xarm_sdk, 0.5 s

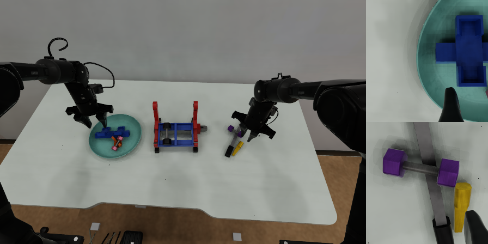R 378 -216 68, -8 2 -100, -57 -82 3, 18. L 383 316 96, -10 -1 -99, 12 -99 0, 47. Camera 10 -9 658, 58 3 -82, 6 -100 0
right.set_servo_cartesian([378.0, -216.4, 67.5, 178.4, 4.5, -35.0])
right.set_gripper_position(151)
left.set_servo_cartesian([383.2, 315.9, 96.4, -179.8, 5.8, 6.8])
left.set_gripper_position(398)

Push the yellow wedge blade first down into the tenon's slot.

right.set_servo_cartesian([382.4, -212.5, 63.9, 179.9, 8.8, -35.2])
right.set_gripper_position(144)
left.set_servo_cartesian([383.4, 315.9, 96.4, -179.9, 5.8, 6.7])
left.set_gripper_position(397)
